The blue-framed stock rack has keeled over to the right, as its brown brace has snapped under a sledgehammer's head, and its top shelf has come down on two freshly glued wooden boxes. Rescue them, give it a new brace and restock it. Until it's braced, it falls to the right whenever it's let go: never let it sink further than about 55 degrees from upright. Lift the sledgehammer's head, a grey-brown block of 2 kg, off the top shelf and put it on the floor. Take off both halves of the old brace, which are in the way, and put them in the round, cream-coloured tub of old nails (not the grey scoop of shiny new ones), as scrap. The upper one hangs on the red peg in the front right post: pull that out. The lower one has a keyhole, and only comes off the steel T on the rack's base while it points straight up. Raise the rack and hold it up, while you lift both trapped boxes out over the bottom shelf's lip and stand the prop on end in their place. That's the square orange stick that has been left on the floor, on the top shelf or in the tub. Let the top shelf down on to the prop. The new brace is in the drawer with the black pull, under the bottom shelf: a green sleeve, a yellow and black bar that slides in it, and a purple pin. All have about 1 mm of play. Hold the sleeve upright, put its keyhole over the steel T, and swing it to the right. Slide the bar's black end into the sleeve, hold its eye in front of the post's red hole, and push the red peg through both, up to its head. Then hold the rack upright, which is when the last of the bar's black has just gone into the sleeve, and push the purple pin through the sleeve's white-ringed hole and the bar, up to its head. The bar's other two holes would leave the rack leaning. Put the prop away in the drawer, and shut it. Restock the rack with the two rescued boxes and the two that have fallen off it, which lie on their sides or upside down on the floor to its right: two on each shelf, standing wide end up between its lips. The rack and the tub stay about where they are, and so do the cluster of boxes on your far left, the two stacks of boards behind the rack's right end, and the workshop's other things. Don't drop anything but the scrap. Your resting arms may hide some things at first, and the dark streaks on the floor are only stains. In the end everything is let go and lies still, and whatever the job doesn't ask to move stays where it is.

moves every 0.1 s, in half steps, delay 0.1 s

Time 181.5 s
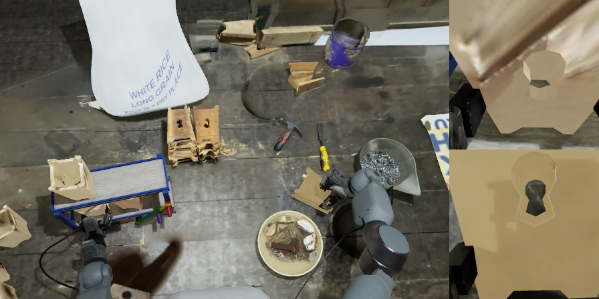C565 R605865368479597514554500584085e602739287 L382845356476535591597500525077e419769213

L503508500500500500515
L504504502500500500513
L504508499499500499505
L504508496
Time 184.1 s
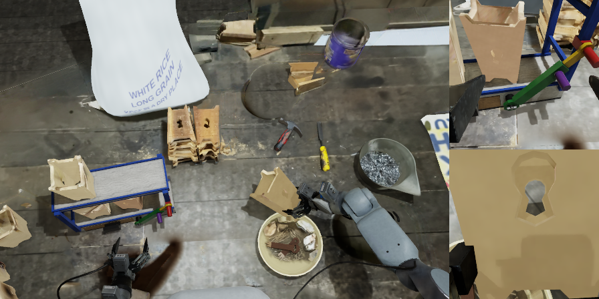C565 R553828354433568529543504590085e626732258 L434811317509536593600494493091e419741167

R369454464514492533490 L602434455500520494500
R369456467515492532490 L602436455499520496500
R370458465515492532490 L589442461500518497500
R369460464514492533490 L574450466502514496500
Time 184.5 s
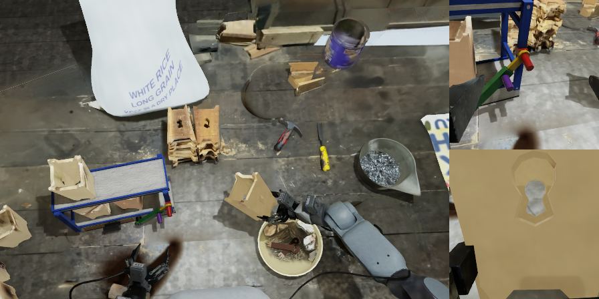C565 R527819347418548531537504593085e622739254 L454799308522536591597491480091e417732161

R370462465512494532490 L553464475500510497500
R370464465512494532490e451562484 L538474482500508497500
R371466462514492531490e441568485 L517486493
R373468465514494531490 L506494498
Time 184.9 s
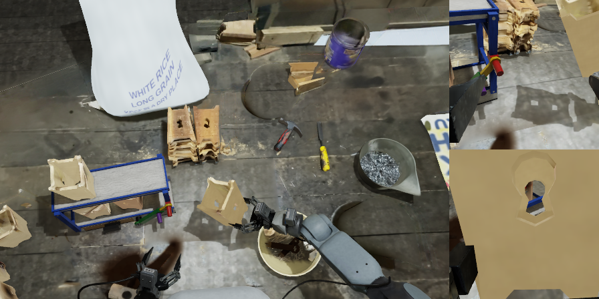C565 R501812339408525529531503595085e613750252 L462794304528536589596489474091e416727159

R379470469514496531490
R377474467514494531490
R393480469510494526490
R412484476507496520490
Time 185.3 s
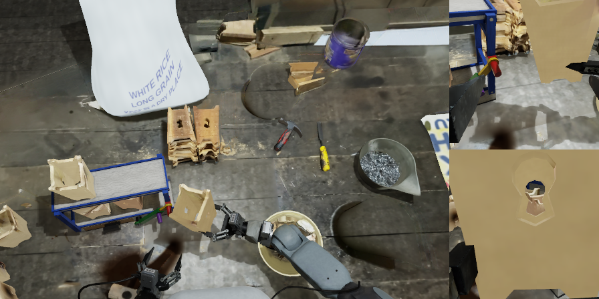C565 R476806332404503527527501596085e600761251 L462794304528535589596489474091e416727159

R439488485508498515490
R454490490505498512490e452526491
R479496500e469516490
R494496502
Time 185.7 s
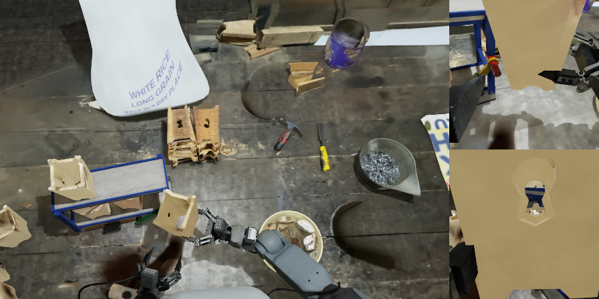C565 R467805329403494525525500597085e591766251 L462794304528535589596489474091e416727159

R503498503
R500496500
R500496503
R500494503
R499496501
R499496501
R499496501
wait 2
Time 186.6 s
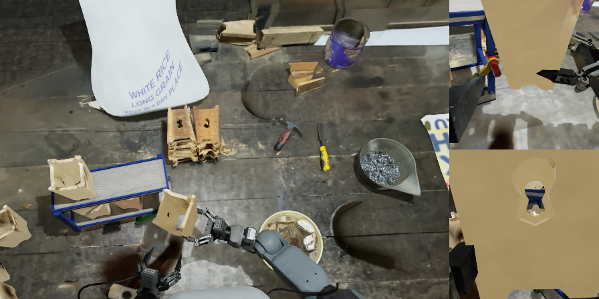C565 R467805330403494525525499597085e590767250 L462794304528535589596489474091e416728159

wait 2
L505508517500500500506
L509514535499500499506
L516524560499500496508
L521530575499500496505
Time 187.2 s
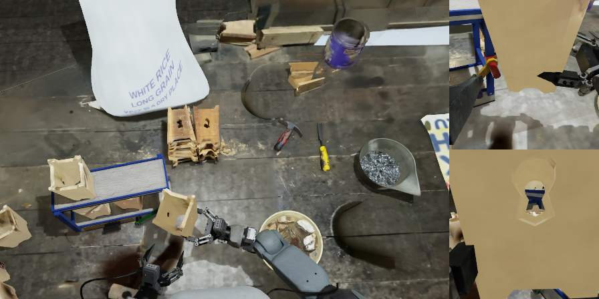C565 R467805330403494525525499597085e590767250 L463797310529536589596488474097e417735163

L521528575
L520524568
L515522553
L514518543
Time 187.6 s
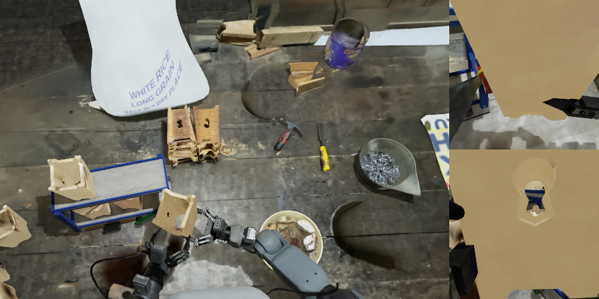C565 R467805330403494525525499597085e590767250 L467802323529536589596487474100e420748172

L511514533
L511510528
L506508516499502499460
L502504506499502499460
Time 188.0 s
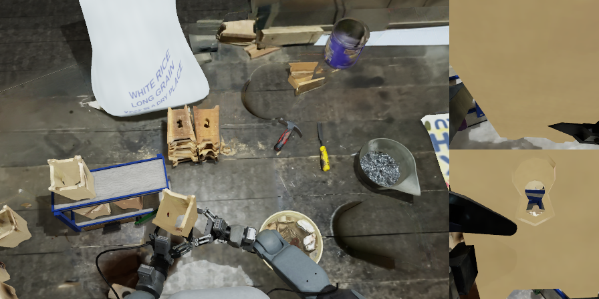C565 R467805330403494525525499597085e590767250 L469804328530536588596487474091e421753177

L499502501500500500460
L503500500500500500475
L503500500500500500475
L503500500500500500475
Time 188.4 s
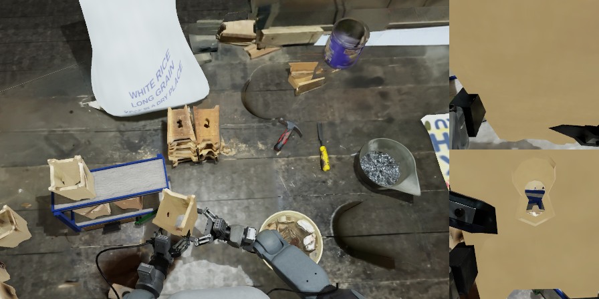C565 R467805330403494525526499597085e590767250 L469804329530536588595487473075e421753178

hold
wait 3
R500500500500500500514
R500500500500500500514
R500500500500500500512
